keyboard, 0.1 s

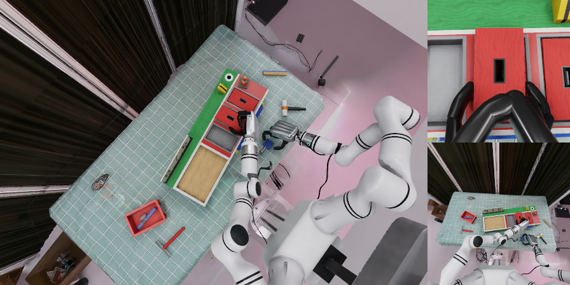R 238 1102 164, -50 68 -54, -73 0 69, 52, tips -26 86 129, -44 127 153, -31 77 82, -45 76 74, -65 69 67. L 78 1014 244, -43 87 26, 51 0 86, 63, tips 24 85 130, 45 136 147, 39 79 96, 49 70 65, 58 73 48. Camera 1123, -1 99 15, 100 1 0

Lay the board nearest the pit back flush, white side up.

R> d1 r3 w1 z7 L> x46
